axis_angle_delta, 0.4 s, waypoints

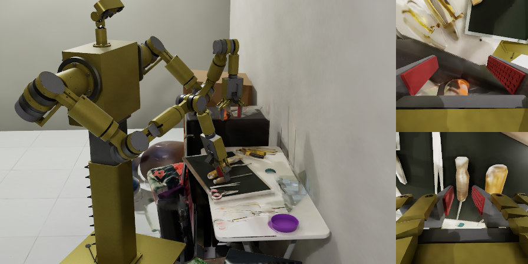R 495 47 41, 20 28 -94, -81 59 0, 35. L 413 425 156, -2 -1 -100, -70 -71 2, 83. Camera 983 -1618 864, -32 88 -34, 94 34 0

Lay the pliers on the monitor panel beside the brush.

right position: 0.2 0.0 3.5; gripper: 3.6
left position: -0.2 -0.1 -0.2; rotation: 0.56 0.71 0.43 0.1
